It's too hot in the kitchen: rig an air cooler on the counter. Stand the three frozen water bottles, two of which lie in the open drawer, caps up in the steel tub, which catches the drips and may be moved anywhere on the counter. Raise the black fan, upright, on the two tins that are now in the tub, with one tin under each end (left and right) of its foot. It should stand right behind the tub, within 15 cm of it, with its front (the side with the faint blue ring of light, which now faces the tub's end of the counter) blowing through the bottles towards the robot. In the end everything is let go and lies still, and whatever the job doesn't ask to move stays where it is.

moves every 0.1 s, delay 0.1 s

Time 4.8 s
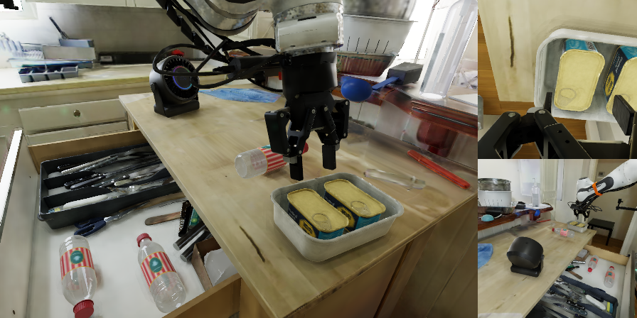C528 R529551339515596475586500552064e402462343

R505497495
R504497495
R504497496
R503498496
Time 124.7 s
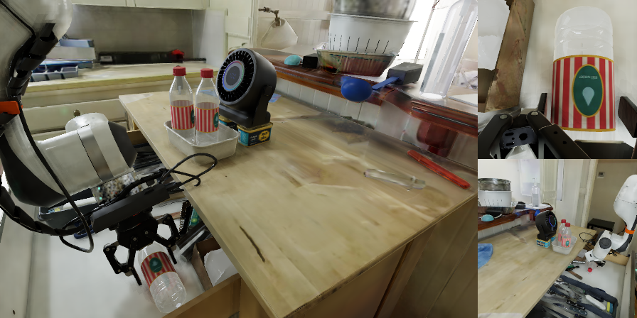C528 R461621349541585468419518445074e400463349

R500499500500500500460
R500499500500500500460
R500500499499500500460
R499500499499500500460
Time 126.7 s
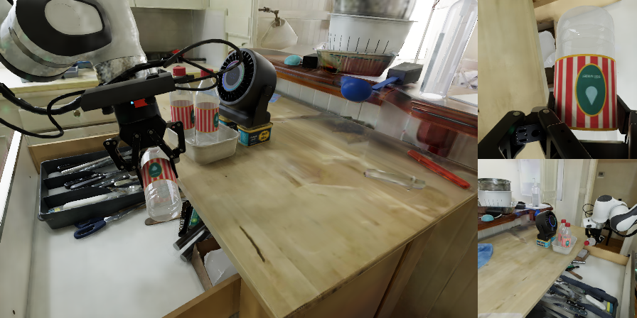C528 R464568362526594479406520471058e362443329

R517441536523505510490
R517449535524505510490
R515457534524504510490
R513462533525504510490
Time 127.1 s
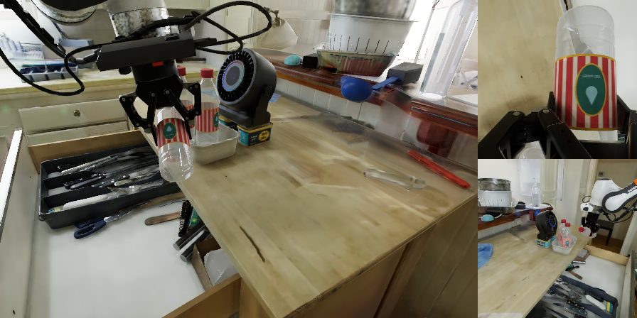C528 R470553373517598500403517483058e360443326

R512467533526503509490
R512471533526502509490
R512475532527501508490
R511477531527501507490
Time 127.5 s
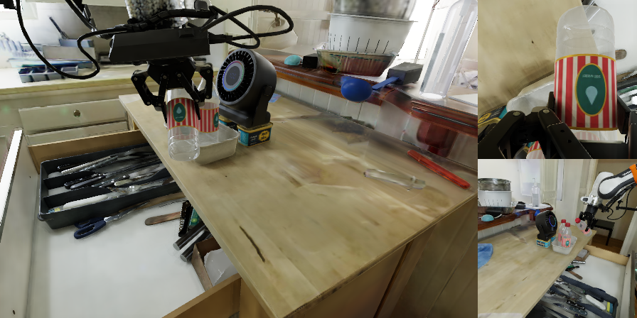C528 R473545382510596524401512493058e361443326

R511479531528501506490
R510480530528500505490
R508481530528500505490
R508482529529499504490
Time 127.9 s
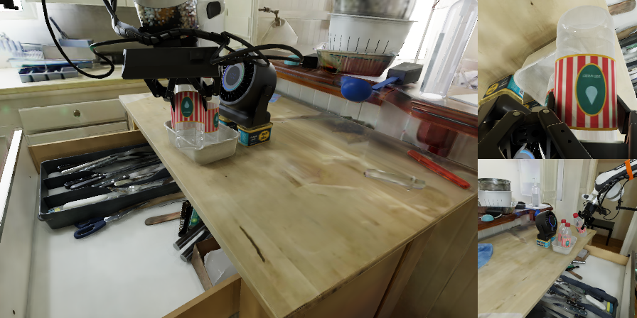C528 R475542389505587549400506500058e365443327

R507483528528499503490
R507484525526499501490
R507485521522499500490
R506485519520499500490
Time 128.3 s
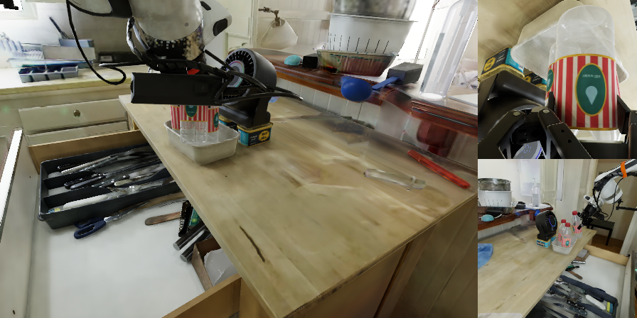C528 R476541395502573569400501503058e368444329

R505484518519498499490
R505484517519498499490
R506484514516499498490
R506484512515499498490
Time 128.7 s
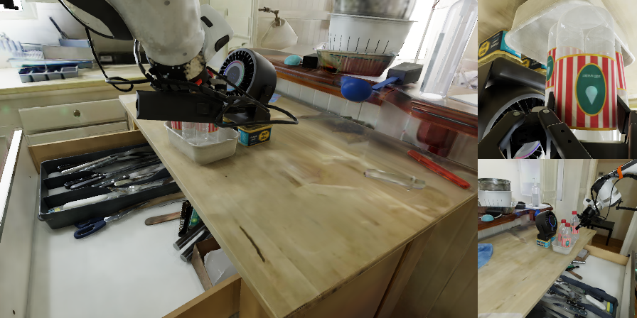C528 R476541399502562579400499503058e371445331

R506484511514499498490
R505483509512498498490
R505484506509498498490
R505483505507499497490
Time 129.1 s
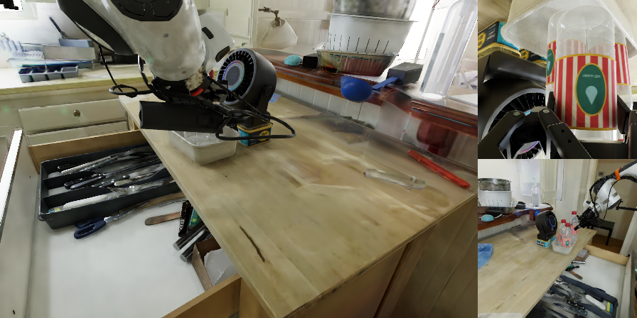C528 R477542401501555583400498503058e373446333

R505483505507499497490
R504482505506499497490
R504483504506499497490
R503485503505499498490
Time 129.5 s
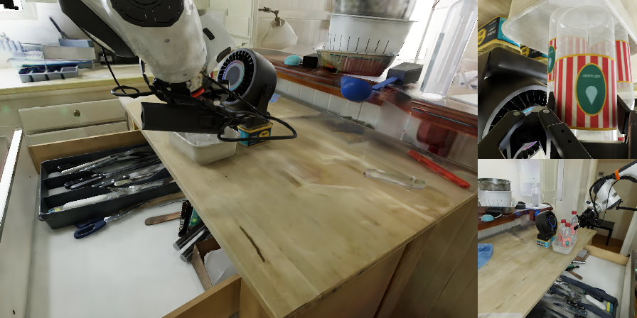C528 R477541402502553585400498503058e374446333

R502490502503499499490
R500494501
R499498501
R498500501
